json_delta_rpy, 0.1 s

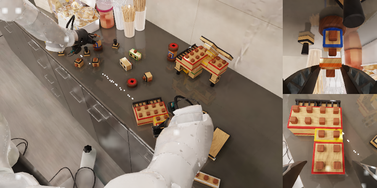R 492 -209 80, 24 44 -87, 88 -47 0, 74. L 611 418 83, 84 19 -50, -23 97 -1, 30. Camera 133 -458 807, 42 46 -78, 74 -67 0

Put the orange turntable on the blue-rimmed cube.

{"left": {"position": {"x": 0.4, "y": -0.1, "z": 0.3}, "grip": 0.00}}
